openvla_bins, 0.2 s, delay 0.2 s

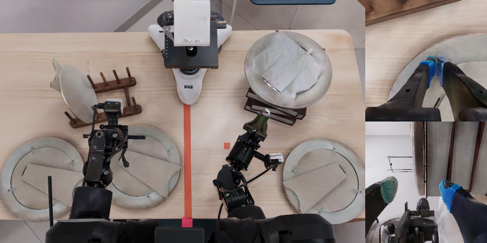R 213 -14 935, 50 -81 29, 1 34 94, 51. L -178 37 1017, 3 -5 100, 100 1 -3, 0. Camera 998, -1 -34 -94

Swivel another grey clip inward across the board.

128 128 128 128 128 128 141 131 129 127 128 128 128 0
